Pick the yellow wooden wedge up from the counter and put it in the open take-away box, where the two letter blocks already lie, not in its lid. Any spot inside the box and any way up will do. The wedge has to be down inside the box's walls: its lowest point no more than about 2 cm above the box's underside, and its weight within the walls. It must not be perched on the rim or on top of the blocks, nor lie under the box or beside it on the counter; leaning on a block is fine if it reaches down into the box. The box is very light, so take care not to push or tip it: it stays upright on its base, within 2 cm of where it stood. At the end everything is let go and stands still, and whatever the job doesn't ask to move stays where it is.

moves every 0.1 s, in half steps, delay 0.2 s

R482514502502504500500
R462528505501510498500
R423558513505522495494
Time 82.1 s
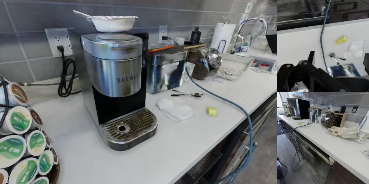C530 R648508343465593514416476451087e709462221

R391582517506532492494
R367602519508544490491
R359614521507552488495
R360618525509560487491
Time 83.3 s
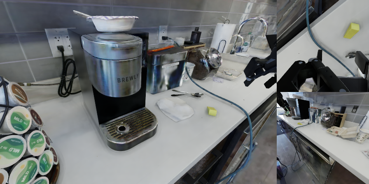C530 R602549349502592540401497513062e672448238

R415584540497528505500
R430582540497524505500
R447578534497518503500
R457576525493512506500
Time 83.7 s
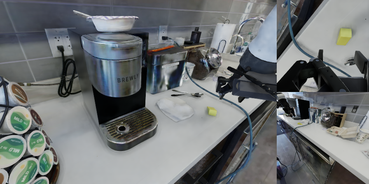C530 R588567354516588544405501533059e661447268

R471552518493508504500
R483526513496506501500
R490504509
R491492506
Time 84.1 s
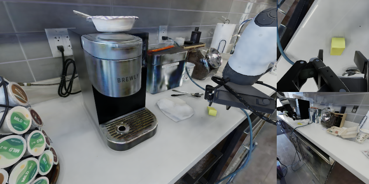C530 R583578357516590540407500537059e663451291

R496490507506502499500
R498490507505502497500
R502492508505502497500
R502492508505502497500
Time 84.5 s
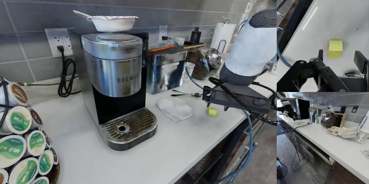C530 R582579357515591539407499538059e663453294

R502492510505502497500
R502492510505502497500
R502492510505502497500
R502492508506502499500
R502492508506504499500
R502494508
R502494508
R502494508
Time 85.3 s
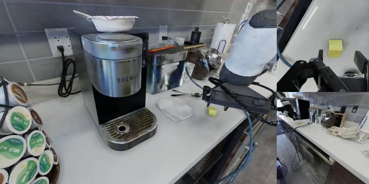C530 R582578357516590540408499538059e663453294

R501494506
R501494506
R501494504
R501496504
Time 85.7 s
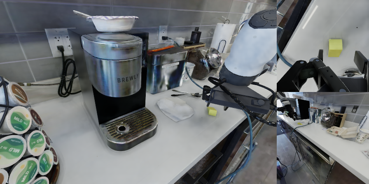C530 R582578358516590540408499539059e663453294

R502498501
hold
hold
R507514511500496498500
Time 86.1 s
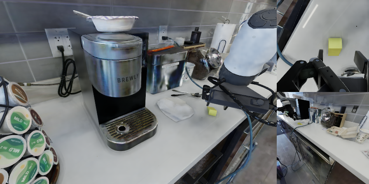C530 R582578358517590541408499539059e662453294

R512530522
R514550530500494500500
R512568530496492501500
R504568524495494503500
R496564517493496506500
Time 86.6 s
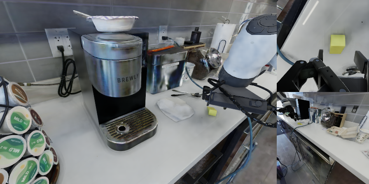C530 R584581362518588543407501538059e662454296

R491550513496498507500
R488538509496498507500
R484524504498498507460
R485514500497498505460
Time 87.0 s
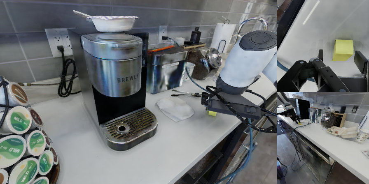C530 R587589365518589543407502537059e662457303

R485508498497498505460
R487506497497498505460
R489506497497498505462
R491506496497498505469
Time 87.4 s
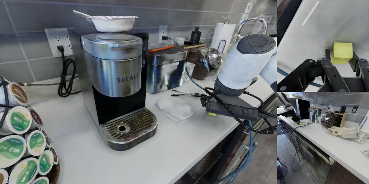C530 R586590366518589542407501536034e662459305

R491506496497498505469
R491506496497498505469
R491506496497498505490
R491506496497498505490
R493506498
R495506497
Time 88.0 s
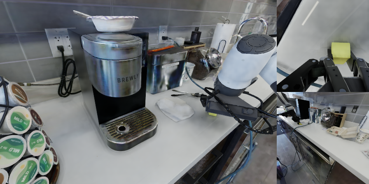C530 R586590366518589542407501536030e662459305

R500488498
R502468500
R515428511498486500490
R530390519498472500490
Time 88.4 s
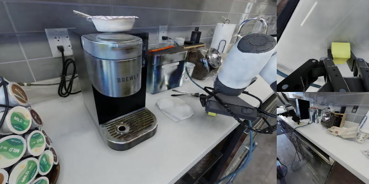C530 R584590366516589542407500536030e662458304

R554376536500460498490
R579380544503454495490
R589414533506462492490
R584442522506472492490
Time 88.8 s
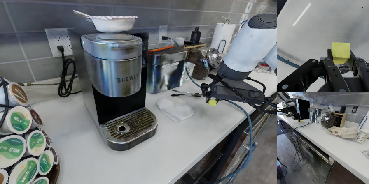C530 R584578372507591541403497523030e665454297

R561470503504484491490
R541486492502490493490
R526494487500494494490
R521498486
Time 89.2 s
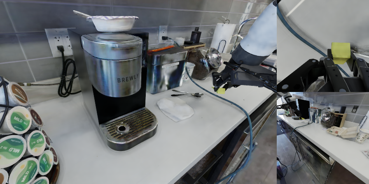C530 R593569378502590544401497510030e666449284

R520498489
R518498489
R518496489
R518496489
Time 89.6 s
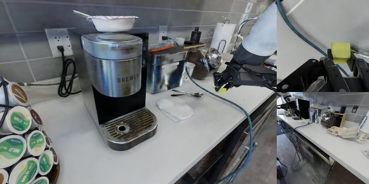C530 R593569377502590544400498508030e666448283

R518496489
R518496489
R518496489
R516496492
R513496493
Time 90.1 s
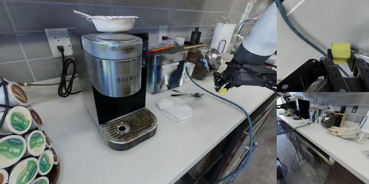C530 R594569377502590543400498508030e665448282

R507498496
hold
hold
hold
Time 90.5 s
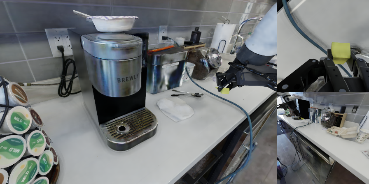C530 R596568376503590544400500508030e665448280

hold
hold
hold
hold
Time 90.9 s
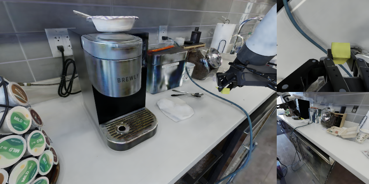C530 R596568376503590544400500508030e665448279

R517500516500498500490
R537498534500496502490
R579496567502488501490
R613494595504484501490
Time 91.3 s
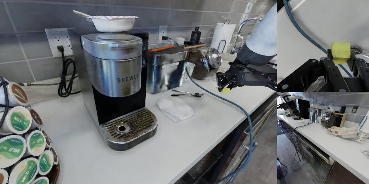C530 R597568377503590544400500507030e665448279

R637494616506478500490
R643494625506474500490
R637498626504468501490
R627504627502466501490
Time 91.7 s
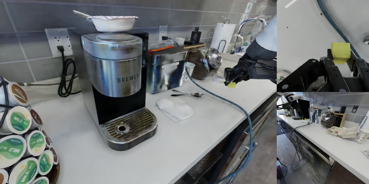C530 R613567391499588547400499499030e668448281

R616508633503462503490
R609510644503462503490
R599514656501460504490
R593518664501460506490
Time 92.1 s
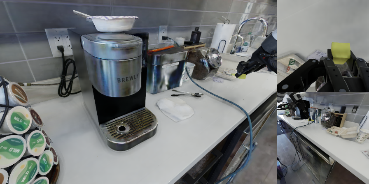C530 R633564407493587549401500485030e674448286

R578520676500460508490
R569524683498462509490
R551530693498464509490
R538534701496466509490
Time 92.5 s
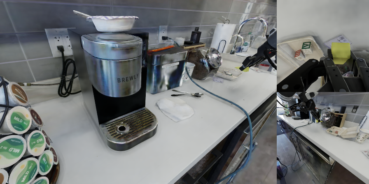C530 R652562429485585551406503467030e687454299

R511548706496472509490
R489560709494476510490
R456592701494484508490
R437622689491490504490
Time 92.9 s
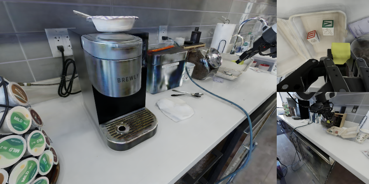C530 R662560458475583550413503451030e701471318

R438652648490496501490
R449666616491498498490
R477652580493500496490
R494640549493502496490
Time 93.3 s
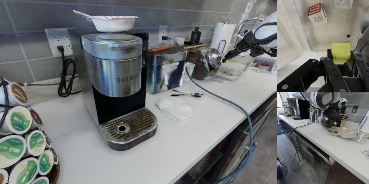C530 R653568481468582548416499446030e696494335

R505618528492502494490
R505602513492502492490
R503582503492500492518
R501570496492500492518
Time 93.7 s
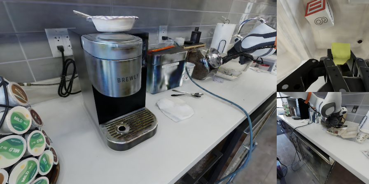C530 R650580490467581549416498446030e689510342

R500564492489498490518
R499562490489498490512
R499564488489498490500
R499566488490500492500
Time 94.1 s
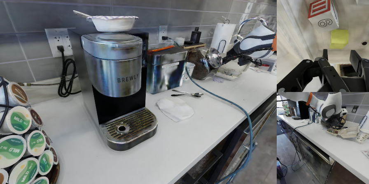C530 R650582491467580550415499447045e688513343

R498568486490500492500
R500570485490500492500
R500568485490500492500
R500568485490500492500
R500568485490500492500
R500568485490500492500
R503548481490500492500
R507520480490500492500
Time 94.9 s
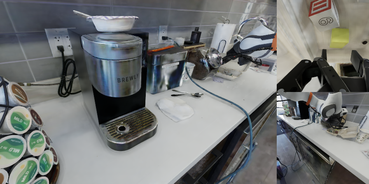C530 R651582492468581550416499446048e688514343

R520464466492500494500
R534420448493500496500
R553398423493500496518
R563394397491500496518
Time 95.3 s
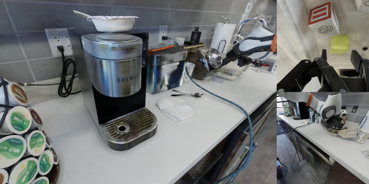C530 R652583491469581549416500446048e688512342

R555422391489500497524
R543450394489500497515
R522484414491500496506
R504506435493500498500
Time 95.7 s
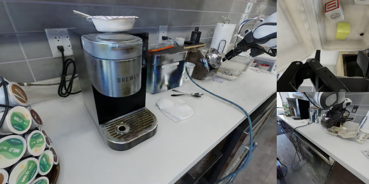C530 R661565485469582549415500447072e696497337

R493514454
R489514466
R491510471
R494504477
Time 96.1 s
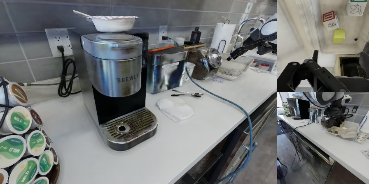C530 R663564479470583547416500446075e699490332

R497502478
R497500478
R497500478
R497502478
R497502478
R497502478
R497502480
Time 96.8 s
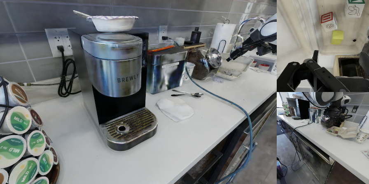C530 R662564478470583547416500446075e700489332

R498502482
R497502488
R496502493
R497504497
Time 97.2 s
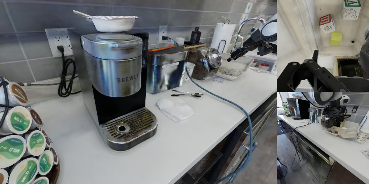C530 R663564476470583547416500446075e700487331

R496504499
R496504499
R496502499
R496502499
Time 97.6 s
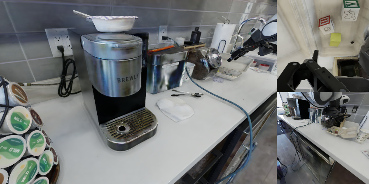C530 R663564475471584546416500446075e700487331

hold
hold
hold
hold
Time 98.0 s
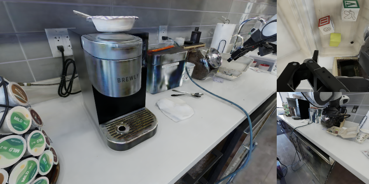C530 R663564475471584546416500446075e700487331

hold
hold
hold
hold
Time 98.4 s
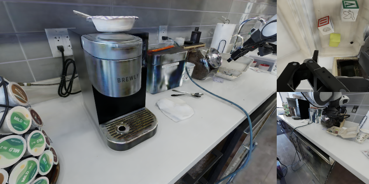C530 R662565475470584546415500447075e700487331

hold
hold
hold
hold
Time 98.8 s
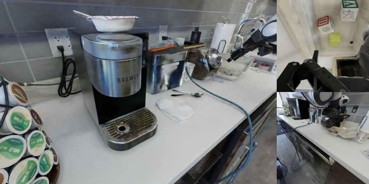C530 R662565475470584546415500447075e700487331

done
